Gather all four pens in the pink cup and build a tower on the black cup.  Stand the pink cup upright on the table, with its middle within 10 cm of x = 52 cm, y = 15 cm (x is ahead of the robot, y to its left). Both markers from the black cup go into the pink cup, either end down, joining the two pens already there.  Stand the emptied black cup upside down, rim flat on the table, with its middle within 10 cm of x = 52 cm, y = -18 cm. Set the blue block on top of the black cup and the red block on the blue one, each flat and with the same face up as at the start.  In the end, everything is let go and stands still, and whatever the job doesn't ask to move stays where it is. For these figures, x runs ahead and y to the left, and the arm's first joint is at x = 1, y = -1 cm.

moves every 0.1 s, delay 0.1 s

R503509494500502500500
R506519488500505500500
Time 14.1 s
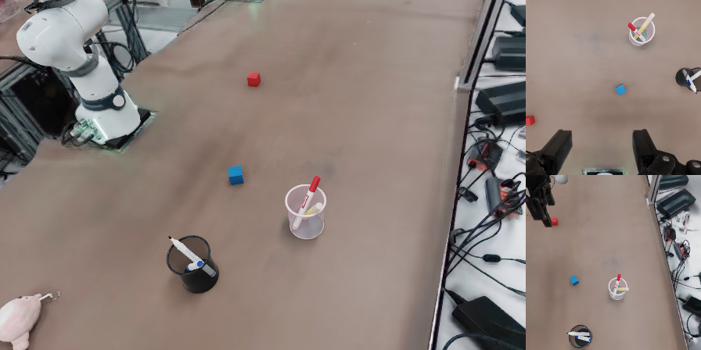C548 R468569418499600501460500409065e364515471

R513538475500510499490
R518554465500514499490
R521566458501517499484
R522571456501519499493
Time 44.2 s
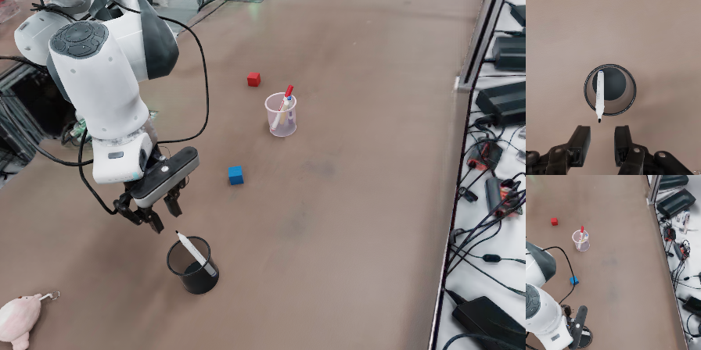C548 R436642349497600496438495421027e385523448

R508498505505498497500
R508498505505498497500
R507499503504499498500
R505500501
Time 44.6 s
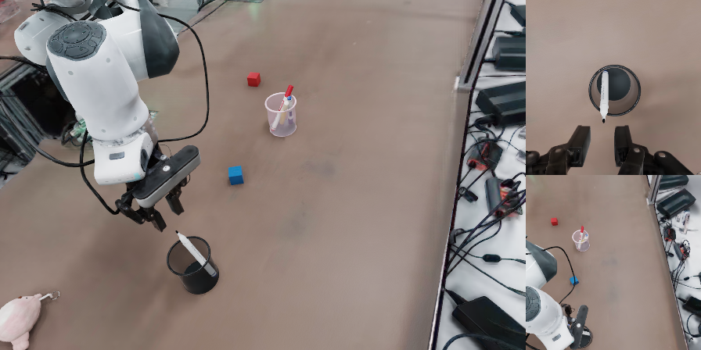C548 R437641351499600499439499421027e385523448

R503501500
R502502500
hold
hold
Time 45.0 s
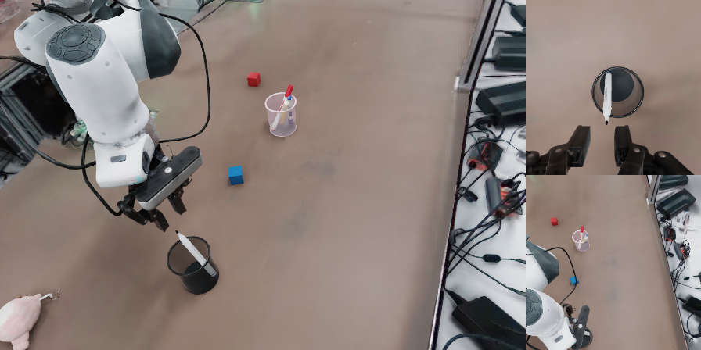C548 R438641350500600501439500421027e386524447

hold
R499498501
hold
hold
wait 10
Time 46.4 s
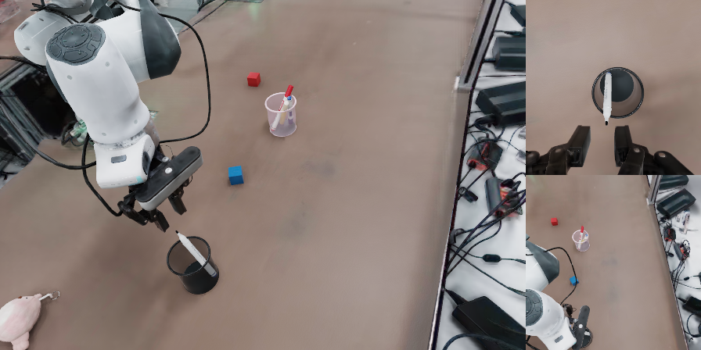C548 R438641350500600500439500421027e386524447

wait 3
R499511500
R500520499
R501529497
R503536494
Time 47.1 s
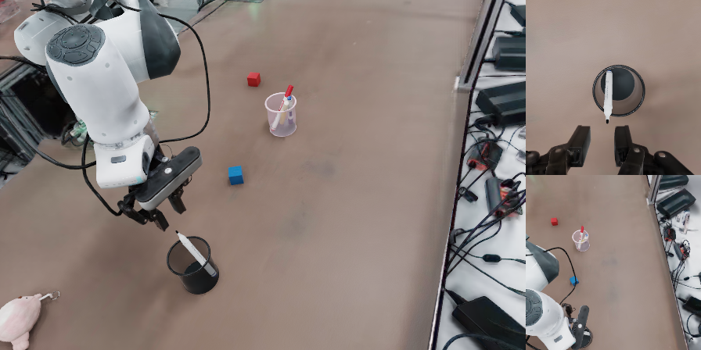C548 R438643352499600502439501421027e387524447

R504539492
R504539492
R504535492
R504532493
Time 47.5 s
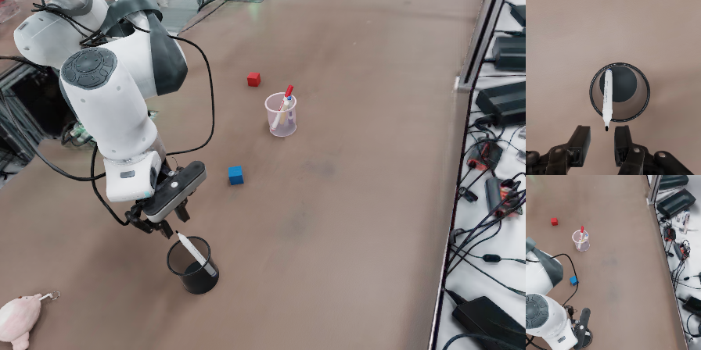C548 R438651352499600502438501421027e390526445

R503529494
R503528495
R502522495
R502516494
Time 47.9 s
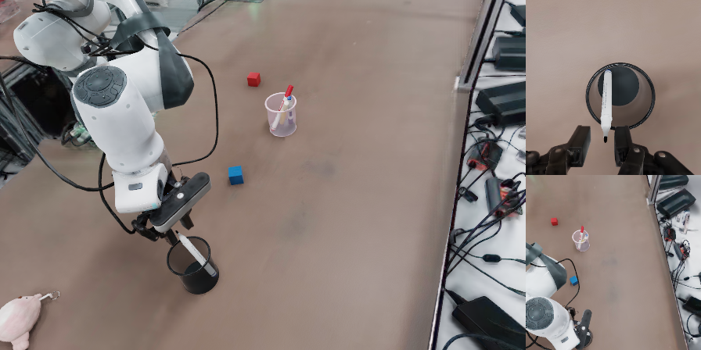C548 R438657352499600502438501421027e392528443

R503511494
R503508494
R504508494
R504508494
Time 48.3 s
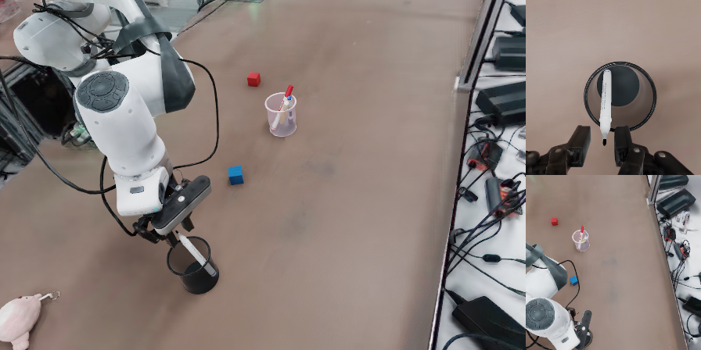C548 R438658351499600502439501421027e393529443

R502508495498499499474
R501506497499499499474
R500504498499499500474
R500501500500500500486
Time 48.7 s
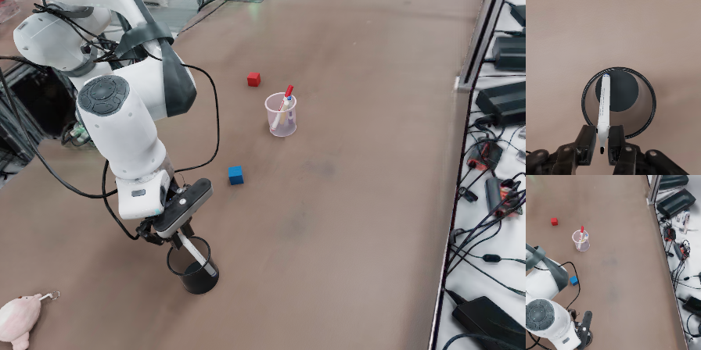C548 R438660350500600500439500421012e393529442

R500498501500500500489
R500498501500500500489
R498491504500500500489
R496483506
R494463507
R492444509
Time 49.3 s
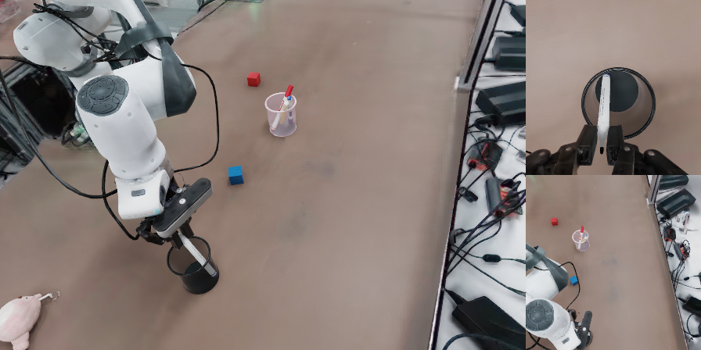C548 R439659350501600500439500420012e391528443

R489427512
R486416514
R494425531501501503490
R502440548501501505490
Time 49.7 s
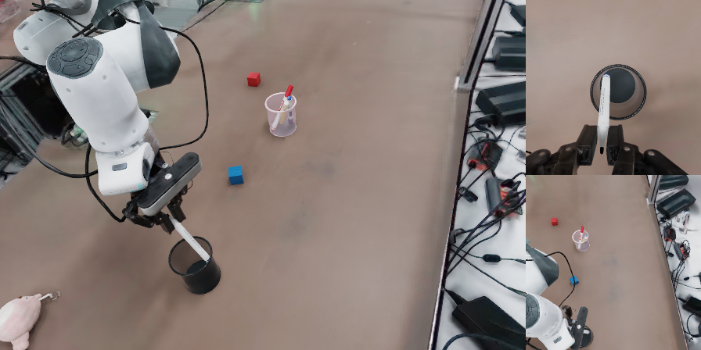C548 R438640352503600500441502420012e384523449

R511459568501500506490
R517475583500499506490
R518483591500499506490
R516484594500499506490
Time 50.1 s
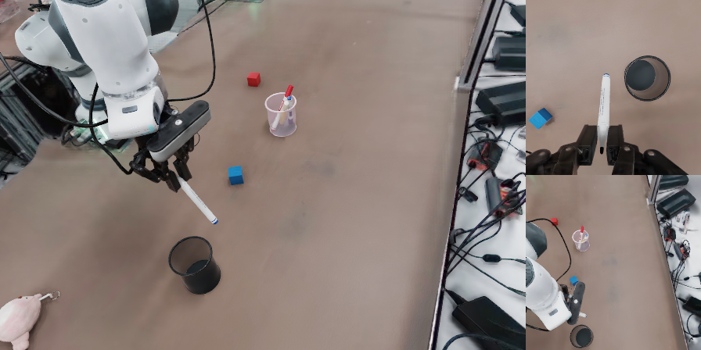C548 R446631372500600502442502419012e375518457

R514483593500499506490
R513483590500499506490
R512483587499499506490
R512485584498500506490
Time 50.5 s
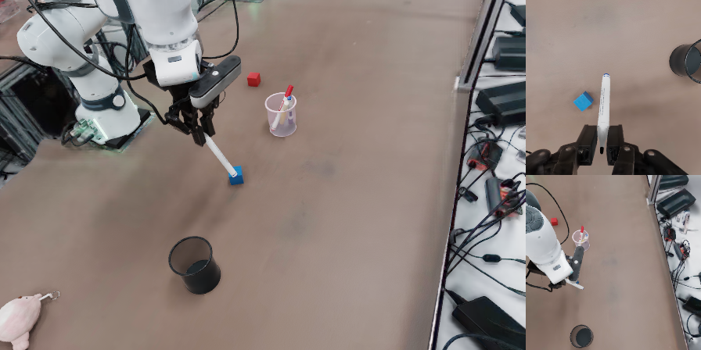C548 R455628400497600505444503417012e368516464

R512486583498500506490
R512487582498500507490
R513488581498499506490
R515488581498500506490
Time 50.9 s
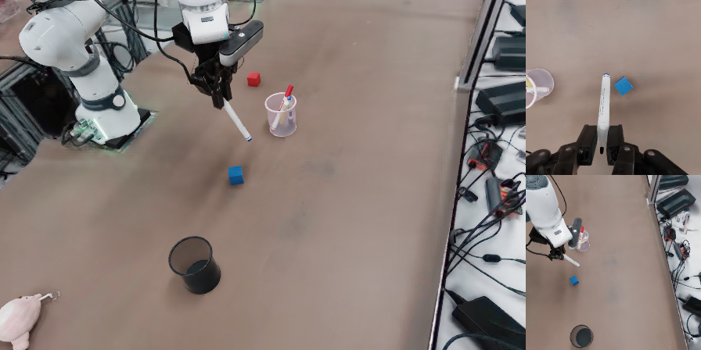C548 R463626426493600505447501415012e365515469

R516489581499500505490
R517490583500501505490
R517490577500501505490
R518490570500501505490
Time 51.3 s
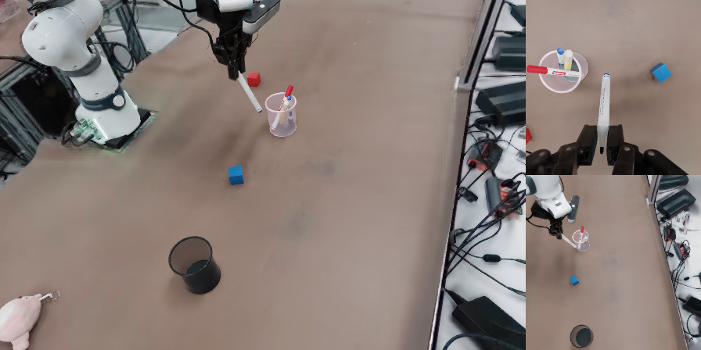C548 R469626452490599505450499414012e366515472

R516491553500501504490
R514493540500502504490
R509494521500503504490
R505495509499503504490
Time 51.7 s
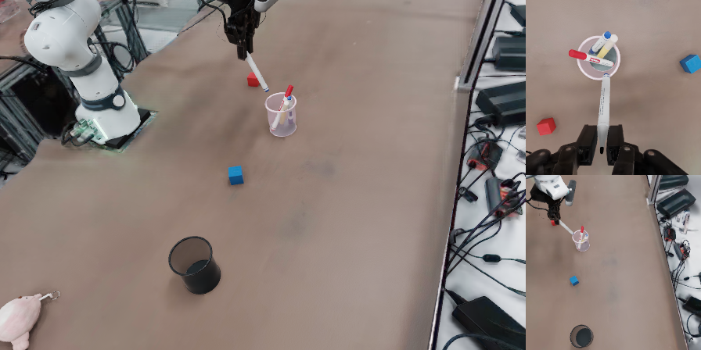C548 R474625467489599505451499413012e368515474

R502494501499504504490
R500493500499504504490
R499493500499504503490
R499493500499503503490
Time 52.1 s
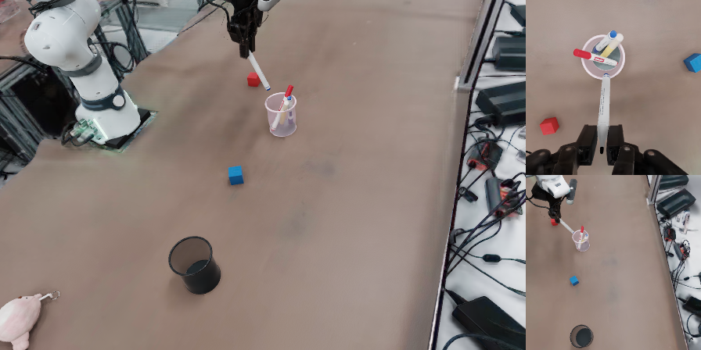C548 R474625467487599505451498413012e369515474

R500494499499502502490
R501496499
R501499499
R500501498
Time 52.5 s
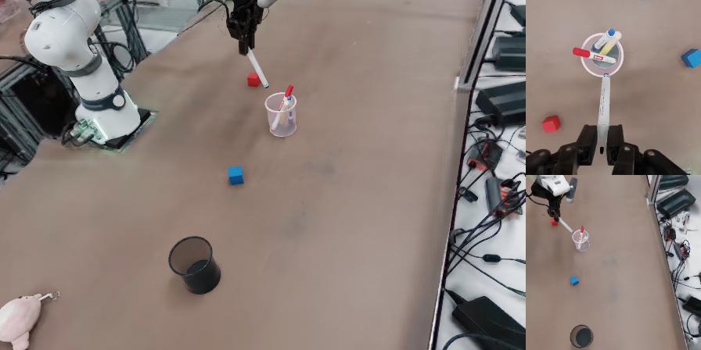C548 R474623468486599505449498414012e370515473

R499501497
R499501497
R499500497
R499500498
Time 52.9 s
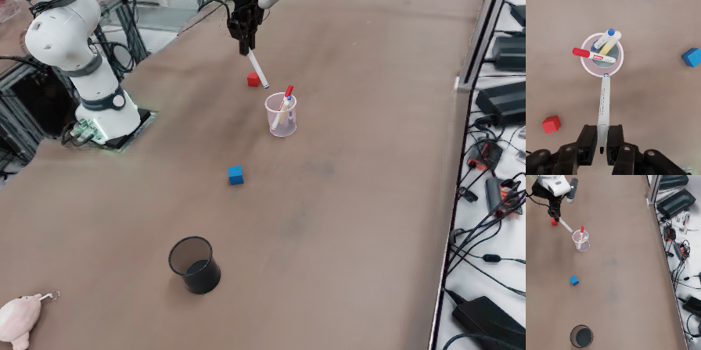C548 R474623468486599506448497414012e370515473

R499500498
R499500498
R499500498
hold
hold
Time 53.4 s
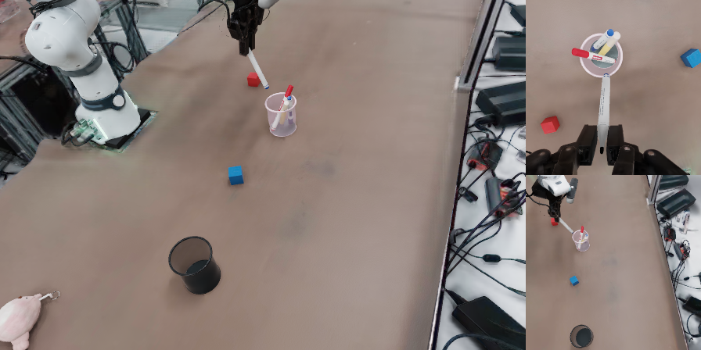C548 R474623467486599505449497414012e371515473

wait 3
R506506499501503503490
R512512498501505506490
R516520496502507507490
R521527494502507508490
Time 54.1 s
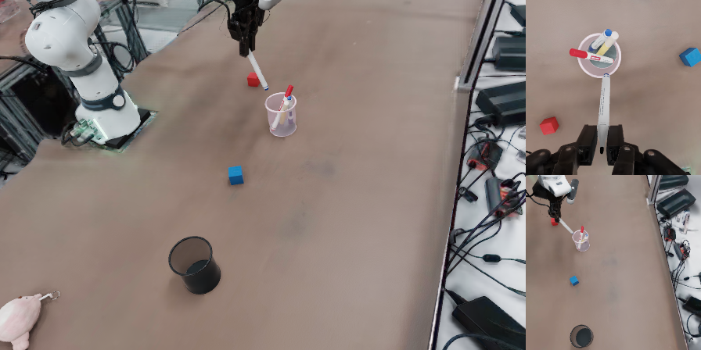C548 R475625467483598505447495415012e374516473

R521533492502505506490
R519536492502503504490
R517537492502502502490
R517537491
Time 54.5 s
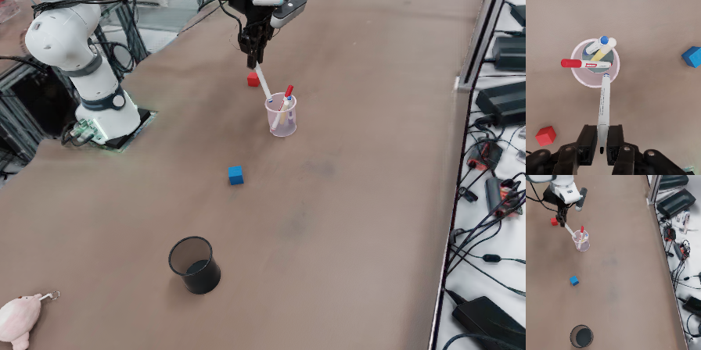C548 R479635465478597506444492417012e384518472

R516537490
R516537490
R515534490
R514531491
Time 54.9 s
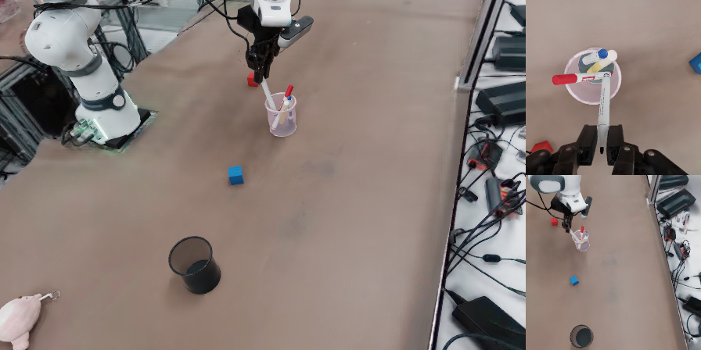C548 R481645462478597506443492418012e391521471

R513527491
R513524492
R512521493
R511519493
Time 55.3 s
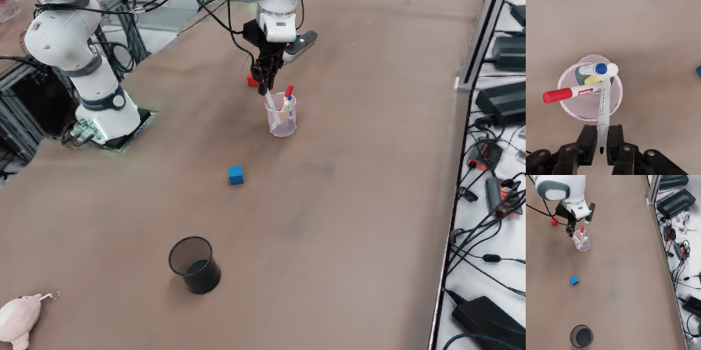C548 R483652461477597506443492418012e395523470

R510514494
R508509496
R508505497502499499514
R507503497502499499509
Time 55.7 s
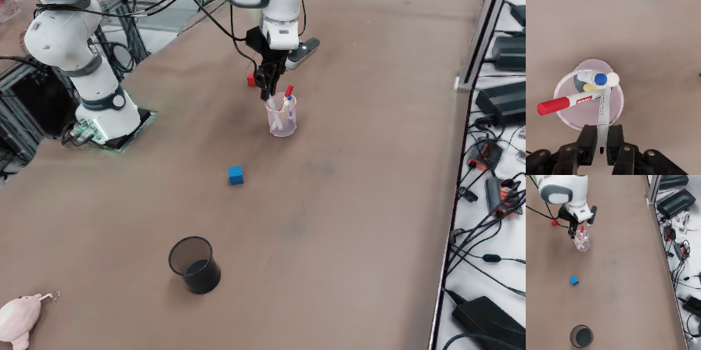C548 R484655460477597506443492418012e398524469

R506502497502499499509
R506503498
R504492499
R503482502
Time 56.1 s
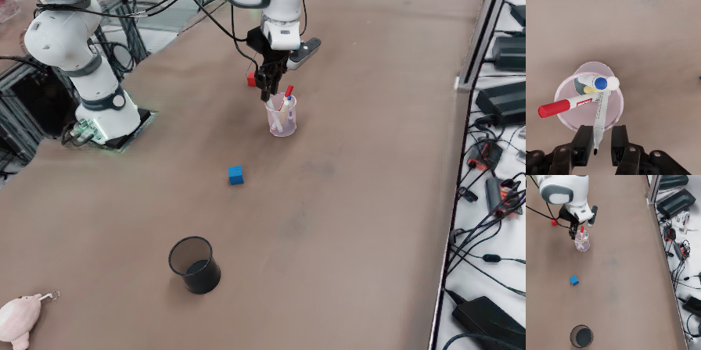C548 R485655459478597506444492418020e398524469

R501465505
R497451507
R489451491501496505500
R482456474500491509500
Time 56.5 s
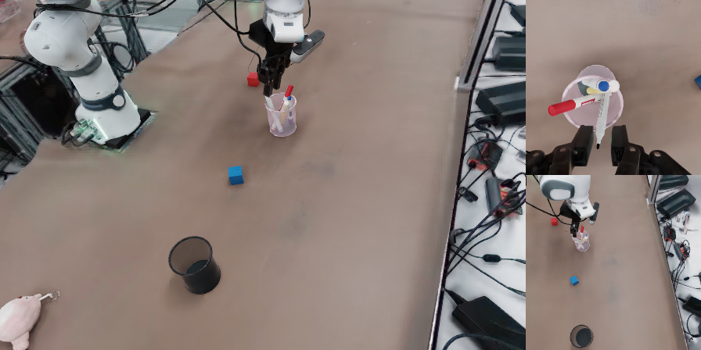C548 R487646458477597506445493417020e397524469

R475473448499483516500
R472488429498478520500
R472500419497476523500
R475508416497475525500
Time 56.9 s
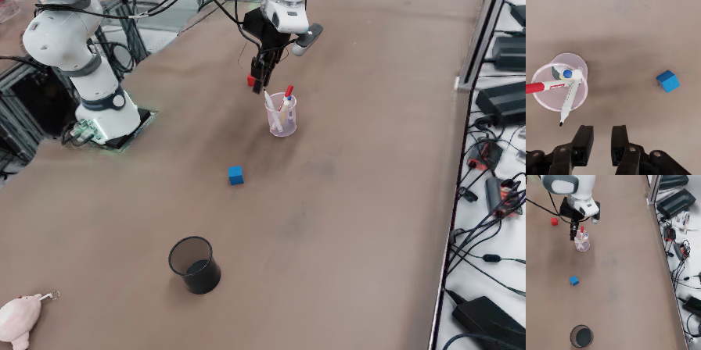C548 R478639440462592498464484408020e399525466

R477510417497474526505
R478509418497474526505
R478506418497474526506
R478503418497474526500
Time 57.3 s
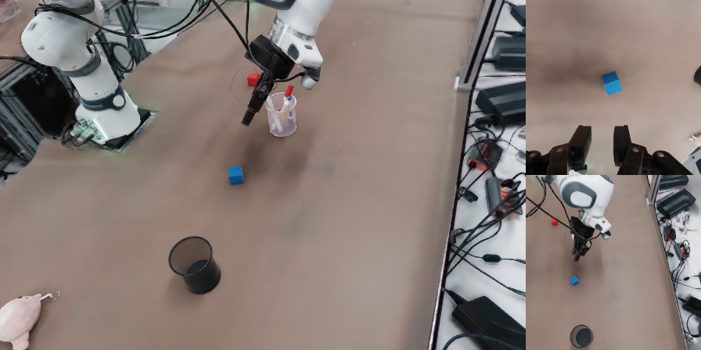C548 R471642414442580482496475403025e409533461

R477501418497474526500
R477501418497474525500
R476501418497474525500
R476500418497474525500
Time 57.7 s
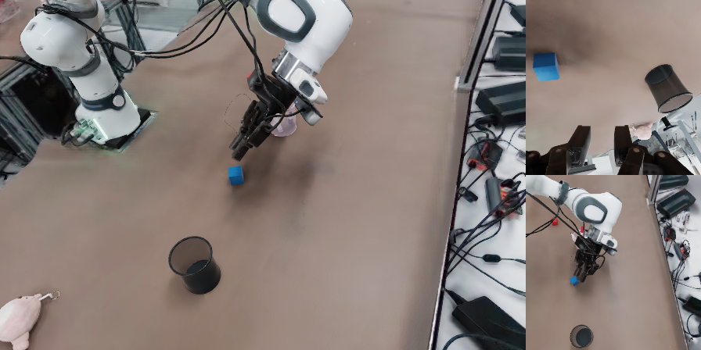C548 R463644388432562461529474408026e417540457

R477501418497474525500
R478503417497473524500
R477505418497473524500
R474506419498473524500
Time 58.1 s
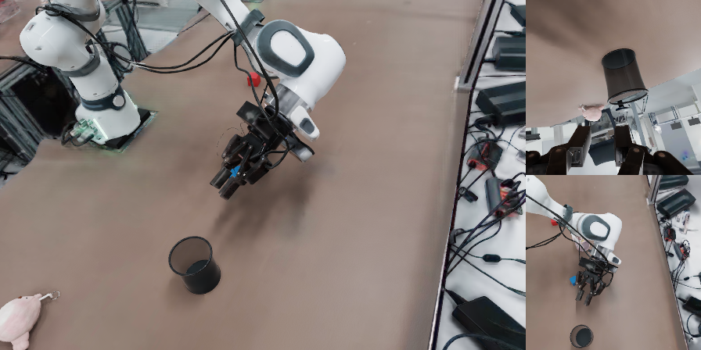C548 R458644361432542440558481421026e420546452

R474506427499475522500
R476505434499477521500
R481503450500481516500
R485502463500485513500
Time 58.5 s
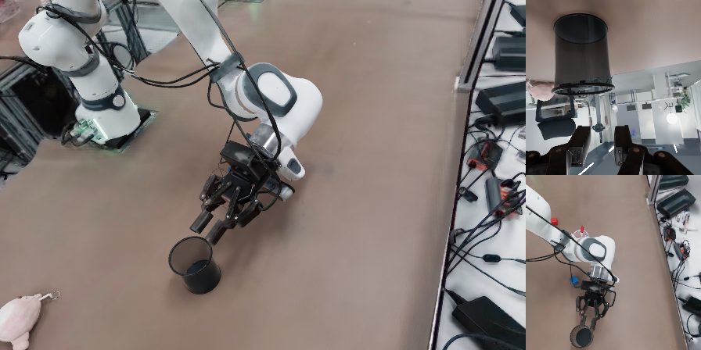C548 R451646338440526424577494437026e422550448

R491500481501490508500
R496499494501494504500
R499498501501496502500
R499498503501497501500
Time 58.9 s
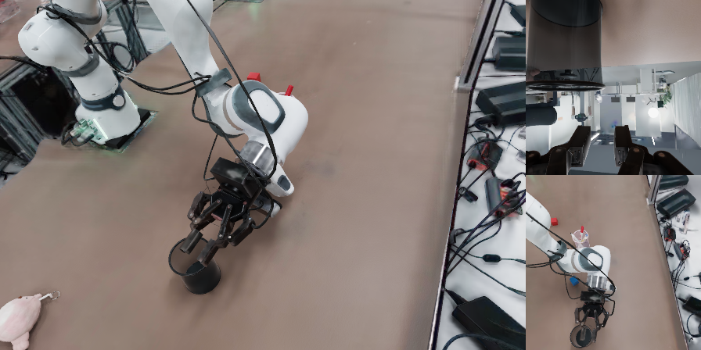C548 R449647332444522421581499442026e422551446

R499498504
R498498504
R498498504
R497497504
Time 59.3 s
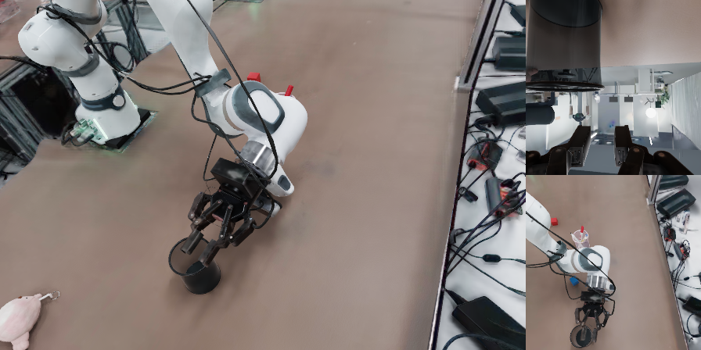C548 R449648332445522420582501443026e421550446

R498496503
R498496502
R499497501
hold
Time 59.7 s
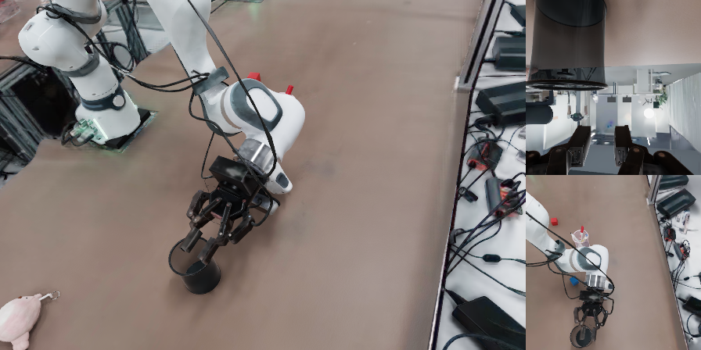C548 R449646333445523419583501444026e421549447

hold
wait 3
R502509498
R504517497
R505525496
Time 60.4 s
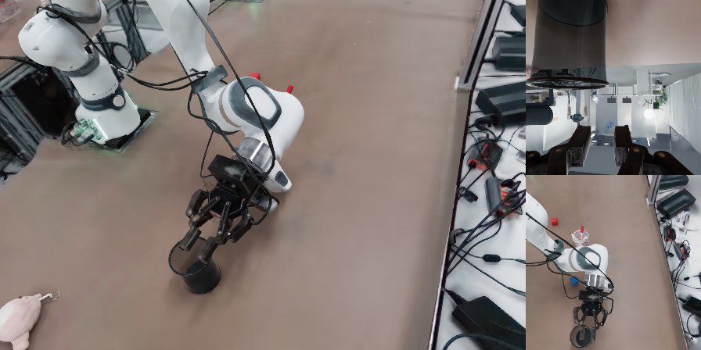C548 R449647333446523419583501444026e421549447

R505531495
R505531494
R506529493
R507525493
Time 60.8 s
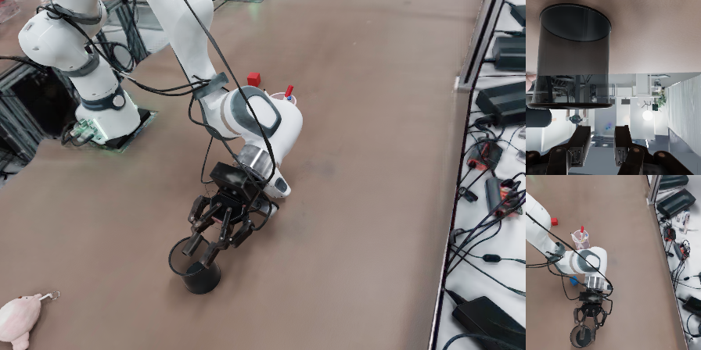C548 R448654334446523419583502445026e423552447

R506522494
R506517495
R506512495
R506508495
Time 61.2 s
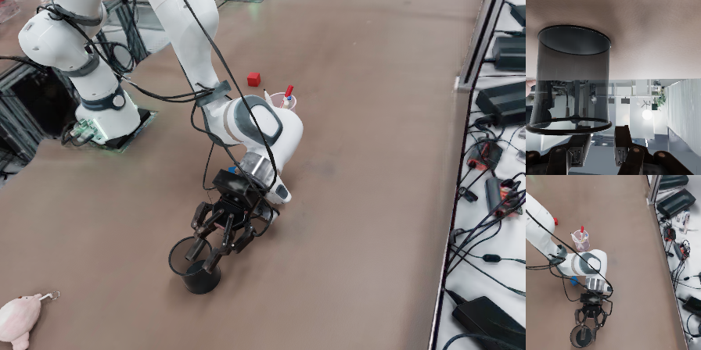C548 R448658334446523419583502445026e425555446

R506507495
R506506495
R504507495
R502506497499502499474
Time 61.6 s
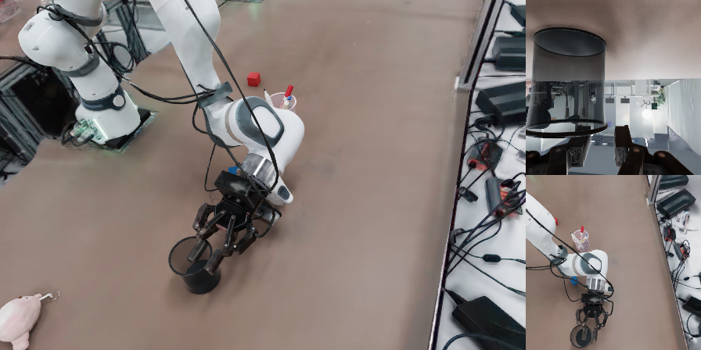C548 R450658333446523419584501445026e425556445

R500504498499502499474
R499501500500502500475
R498498502500501500487
R498499504
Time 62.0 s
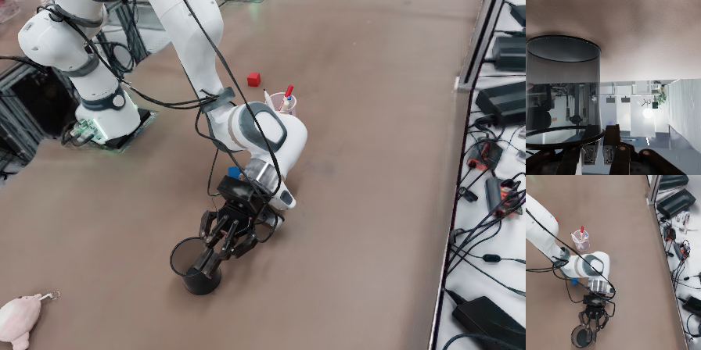C548 R450660331446522419583499445004e426558444

R497499504
R498491505
R498483505
R499479509508500495496
R501476513515500490496
R503479520526499484496
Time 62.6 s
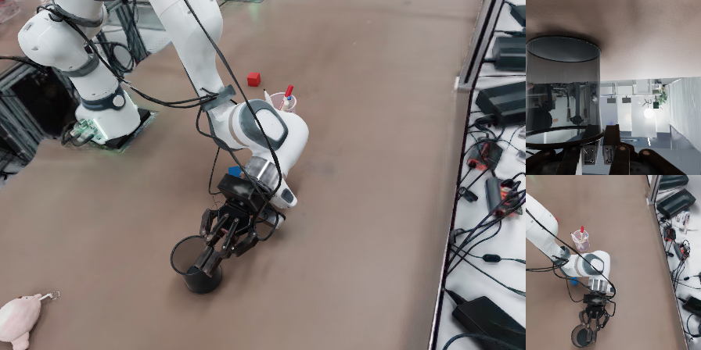C548 R452658332446526420583498444004e423554444

R503482526534497479496
R502488531538496476496
R501493534539495474496
R501501536538495474497
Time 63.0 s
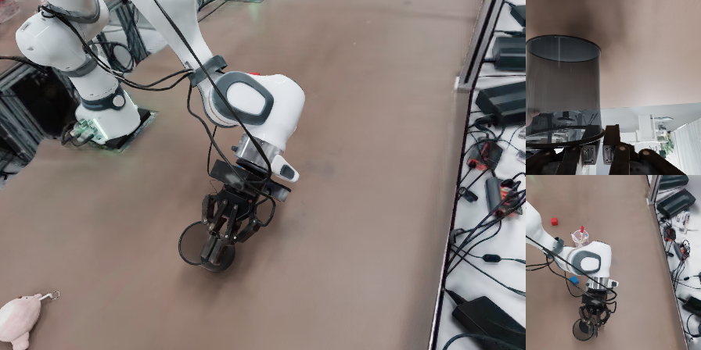C548 R455655337456562436582500443004e411542442

R503507537538495474497
R505514537537494474497
R507518535536494473497
R508521533534495473497
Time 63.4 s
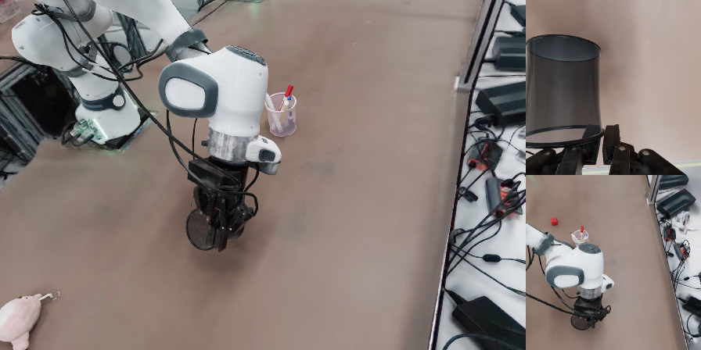C548 R457660347478592467583501445004e398534438

R508523531534495473497
R509523530533495474497
R511524528533496473497
R511520527533496474497
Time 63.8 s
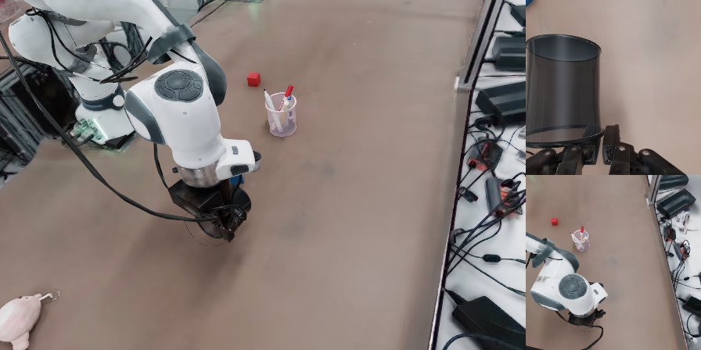C548 R459667357505600504584498446004e389535430

R513516525534496474497
R516509522534496474497
R519506519534497473497
R519505516532498475497
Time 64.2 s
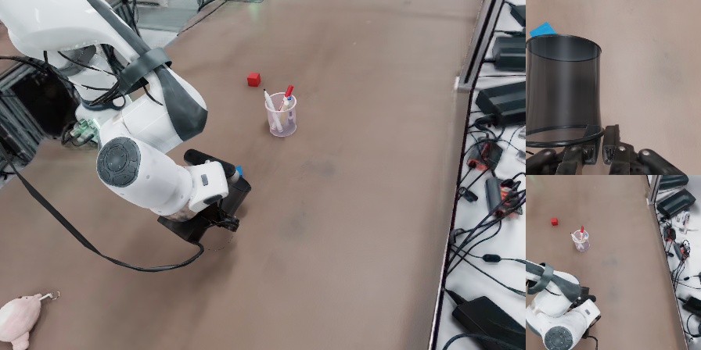C548 R461670367528587540585497447004e382542418

R518506514530498476497
R517507512528498478497
R516507510526498479497
R513508506524499480497
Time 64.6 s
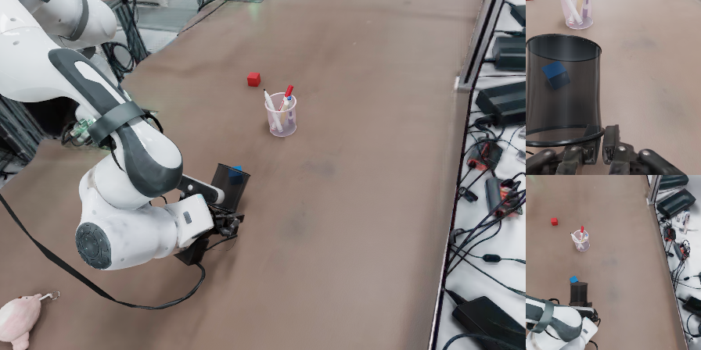C548 R464672372543564564585496447004e377556406

R511508502524499480497
R509508498520499483497
R507508496517500485497
R507510495510500490497
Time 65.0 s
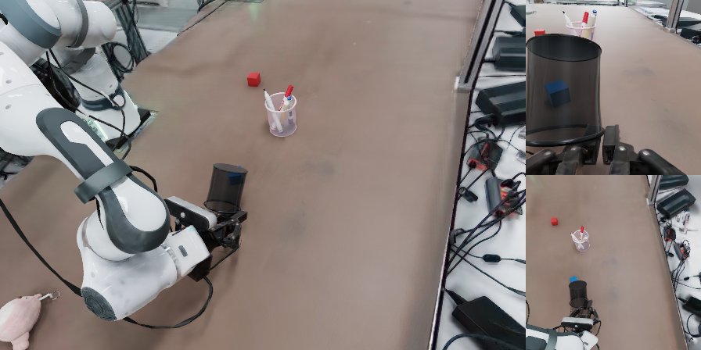C548 R465674374550541576585494447004e374571398

R507512496506500494497
R506511497502500496497
R505511499
R503510500
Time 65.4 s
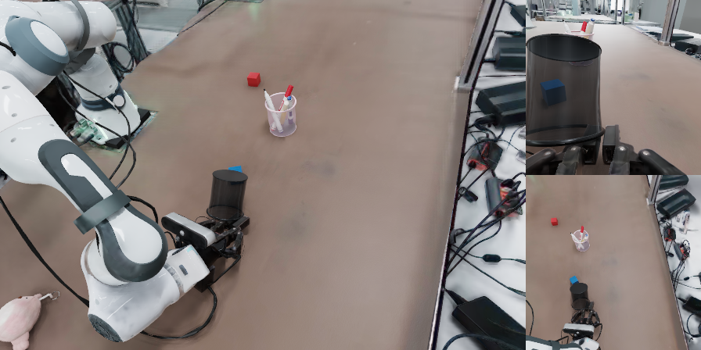C548 R466678373553534578584493446004e374580396

R502510501
R502511501
R502512502
R502510502
